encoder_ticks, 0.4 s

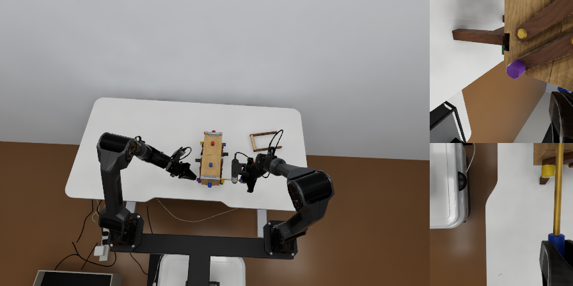R joints 23 92 -36 23 31 -86, 220 -156 176, 0 27 -96, 100 -2 -1, 11. L joints -13 119 -43 -80 56 65, 233 61 146, -20 -81 -55, 0 -56 83, 0. Camera -146 -27 1200, 47 0 -89, 5 -100 2
2313,3095,1642,2306,2406,1071,11,1904,3403,1554,1139,2681,2786,0

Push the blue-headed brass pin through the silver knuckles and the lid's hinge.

2314,3097,1639,2304,2406,1071,0,1879,3413,1542,1121,2680,2782,0
